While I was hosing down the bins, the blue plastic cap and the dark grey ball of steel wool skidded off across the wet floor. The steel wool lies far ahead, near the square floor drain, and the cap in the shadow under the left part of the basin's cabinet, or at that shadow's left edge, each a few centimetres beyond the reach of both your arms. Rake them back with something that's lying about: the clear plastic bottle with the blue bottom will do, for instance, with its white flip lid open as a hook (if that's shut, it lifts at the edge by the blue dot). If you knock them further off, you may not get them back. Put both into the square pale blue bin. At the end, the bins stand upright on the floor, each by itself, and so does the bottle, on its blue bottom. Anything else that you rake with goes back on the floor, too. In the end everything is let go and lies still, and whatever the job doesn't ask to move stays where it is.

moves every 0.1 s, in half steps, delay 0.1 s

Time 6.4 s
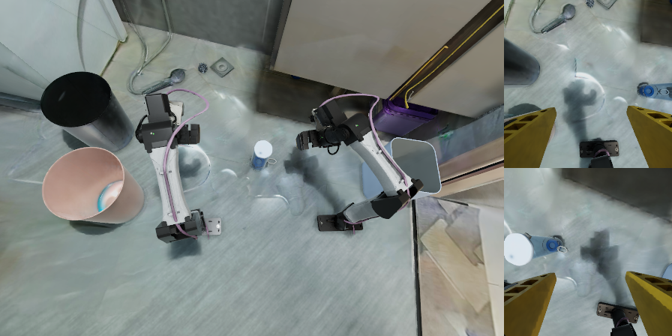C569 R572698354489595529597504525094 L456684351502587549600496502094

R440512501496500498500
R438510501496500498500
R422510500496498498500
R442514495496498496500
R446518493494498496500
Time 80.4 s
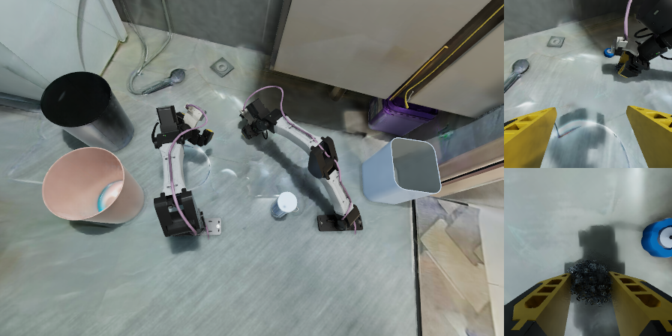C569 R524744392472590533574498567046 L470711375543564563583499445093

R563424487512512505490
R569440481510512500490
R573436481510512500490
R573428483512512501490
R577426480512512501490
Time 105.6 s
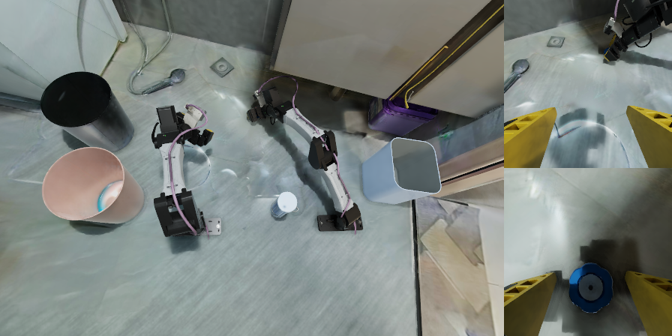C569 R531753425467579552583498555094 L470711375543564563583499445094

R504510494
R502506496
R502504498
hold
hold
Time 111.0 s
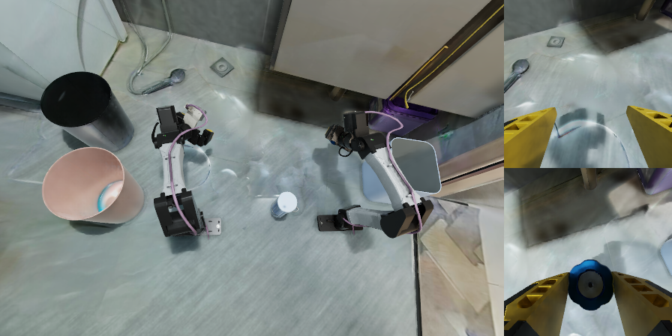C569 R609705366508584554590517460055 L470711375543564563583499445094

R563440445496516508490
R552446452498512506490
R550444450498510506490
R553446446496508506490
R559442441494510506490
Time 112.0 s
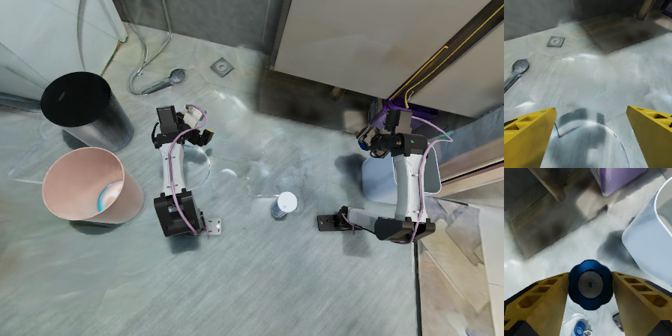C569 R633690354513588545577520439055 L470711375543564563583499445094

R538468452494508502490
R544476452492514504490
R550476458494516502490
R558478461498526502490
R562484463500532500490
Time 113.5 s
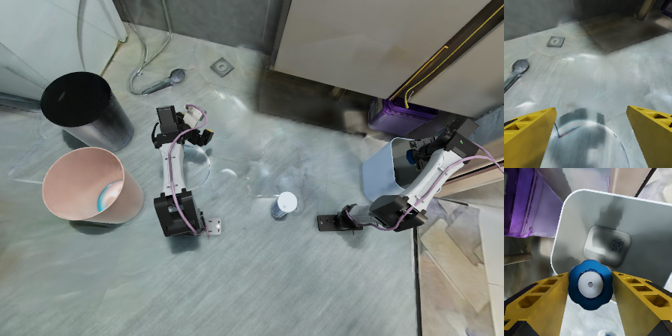C569 R673686339532591525521519404055 L470711375543564563583499445094

R533480484504522492490
R527480483504518492490
R521480485504516492490
R521478487504514492490
R521478487502514492490
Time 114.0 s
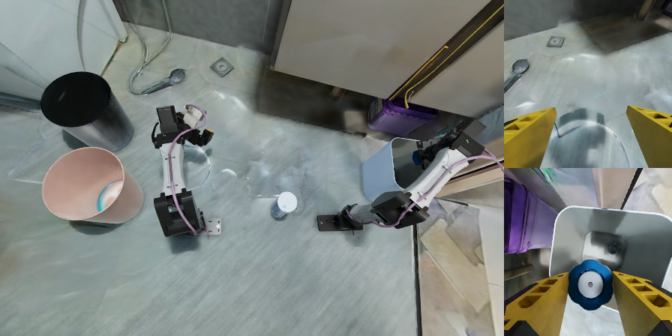C569 R678686338534591522510520403055 L470711375543564563583499445094

R523478487502514492490
R519478487502512492490
R511480486502510492490
R507480488502506492490
R505480488502506492490
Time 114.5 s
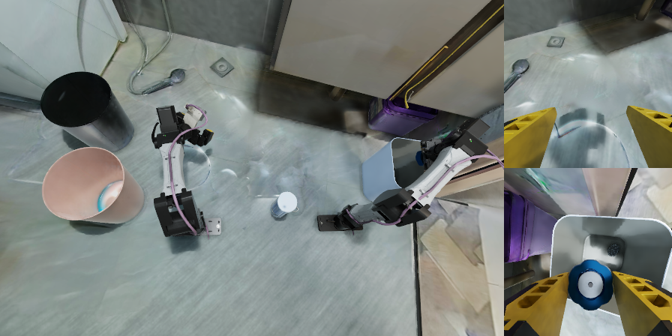C569 R680686338535591521506520402055 L470711375543564563583499445094

R503480488502504492490
R503480488502504492490
R502482490502504492490
R500484492502502494490
R498486494
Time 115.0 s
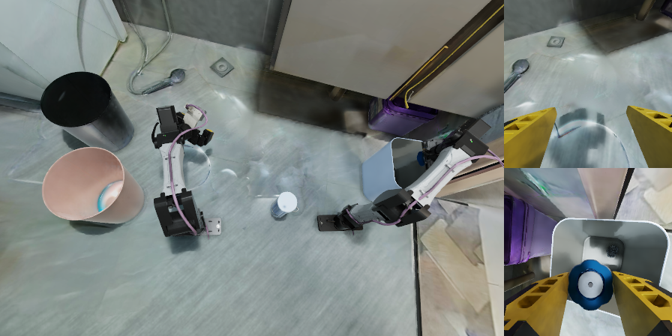C569 R681685337537591520505520402055 L470711375543564563583499445094

R498490496
R498496498
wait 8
R496514500500500504490
R494526502500502506490
R490556502497504512490
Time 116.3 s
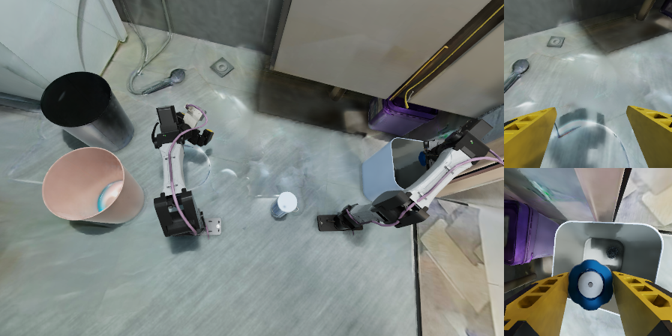C569 R681684336538590520504520402055 L470711375543564563583499445094

R486578505497504516490
R488560507501502512490
R489560512503504512490
R489562514505504512490
R487564513503504514490
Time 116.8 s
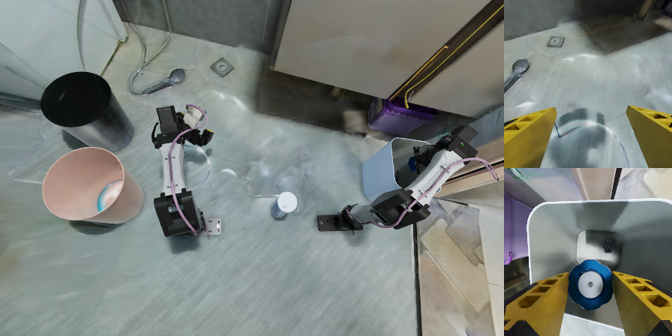C569 R678698335530594515499516401055 L470711375543564563583499445094

R485572513503504516490
R487576515505504516490
R487572513503502516490
R485574513503502518490
R487578513503502518490
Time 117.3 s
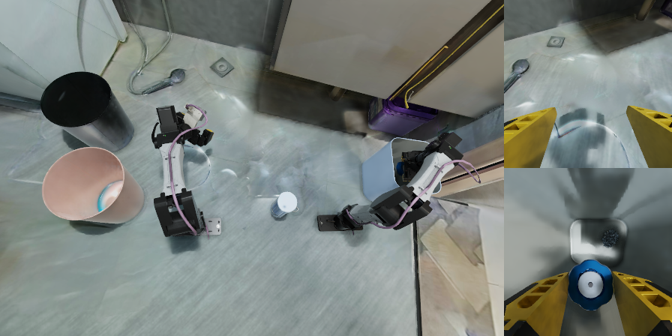C569 R676711336521597514495515401055 L470711375543564563583499445094

R488574509503502518490
R488582509501502520490
R489586512501502518490
R489574512501502516490
R489578512501500516490
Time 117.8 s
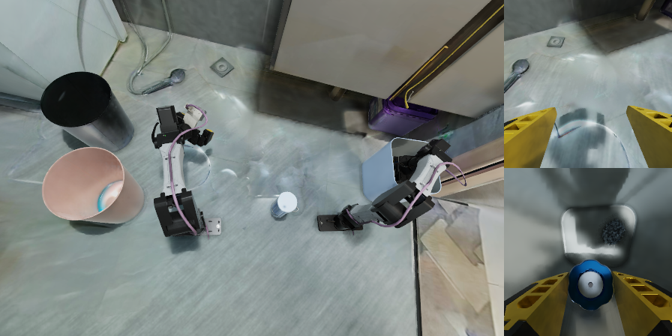C569 R674727336510599512492513401055 L470711375543564563583499445094

R491580514503500514490
R489588512503500514490
R490586510501500514490
R491568512504500510490
R495554512504500508490
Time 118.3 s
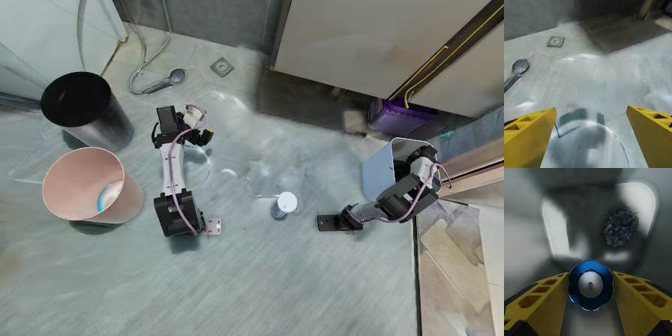C569 R673740337504599512491512401054 L470711375543564563583499445094

R494548508504500508490
R492544506502498508490
R488542501502498508490
R486538501500498508490
R486532499500498508490
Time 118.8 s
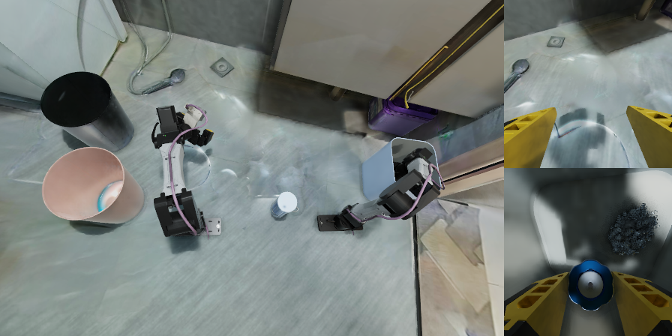C569 R674746338504599513491513401054 L470711375543564563583499445094

R486530499500500510490
R486532499500498510490
R484534497500498510490
R484530495498498510490
R484524495498498510490
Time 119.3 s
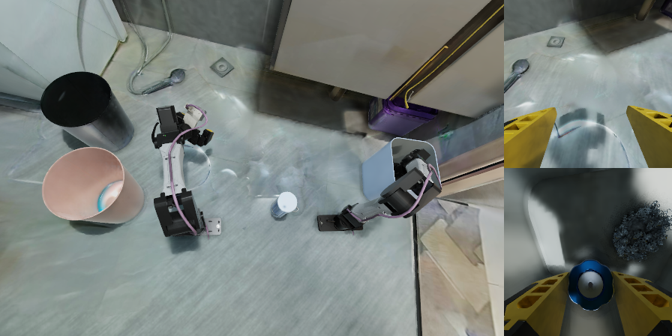C569 R674748339503599513490514401054 L470711375543564563583499445094

R484518495498498508490
R484516495498498508490
R484516495500498508490
R484516495498498508490
R486514495498498508490
R490510496
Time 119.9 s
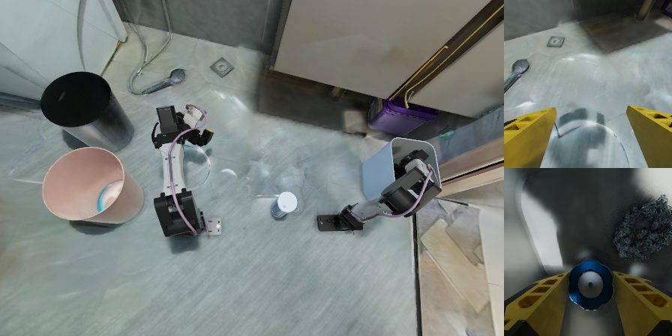C569 R673750339500599513490513401054 L470711375543564563583499445094

R494504498
R496502498
hold
hold
R498500498500500500518
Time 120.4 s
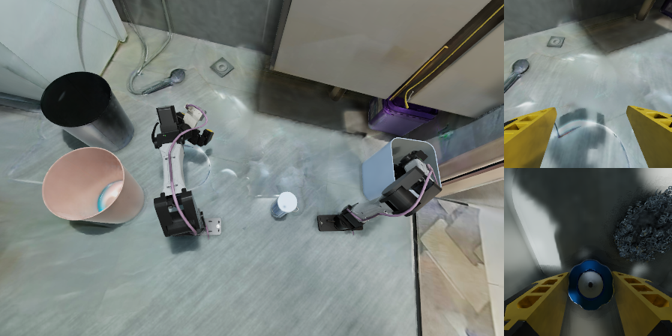C569 R672751339499599513491513401054 L470711375543564563583499445094

R498500498500500500518
R500500498500500500515
hold
hold
hold
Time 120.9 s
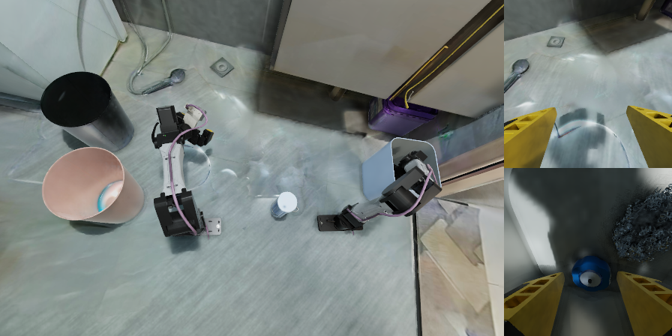C569 R672751338498599512491512401071 L470711375543564563583499445094

R502484500500500498500
R502468500500500496500
R504432498500502492500
R510396500503502486500
R516364501505502480500
R516356493501502478500
R513356485497500476500
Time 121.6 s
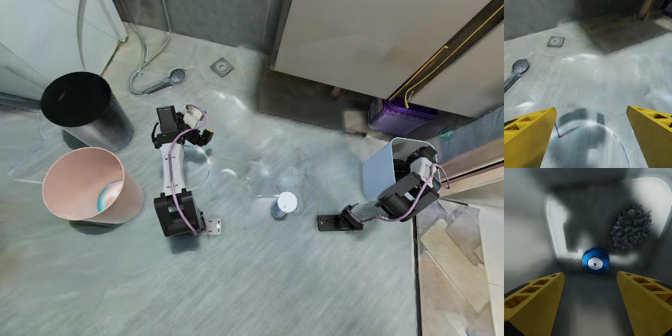C569 R674733339507598517492518402071 L470711375543564563583499445094

R511358483495500474500
R511354483497498472500
R513350483498496468500
R517348483498494466500
R517350483498492466500
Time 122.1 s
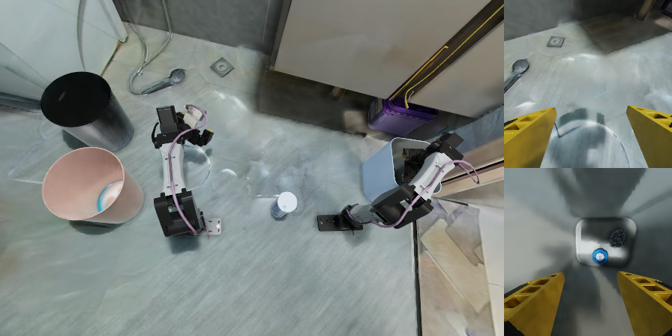C569 R679701338526594520497522402071 L470711375543564563583499445094

R503362484497492470513
R491378484497492474513
R477416487495494484517
R471446489492498490511
R478474491492500496506
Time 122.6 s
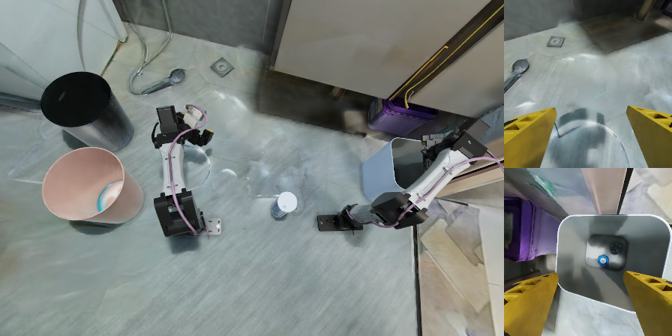C569 R677682337537590524505523403094 L470711375543564563583499445094

R490488494494504498500
R502490494496506496500
R506492498498506496500
R506488502500504494500
R508486502502504494500
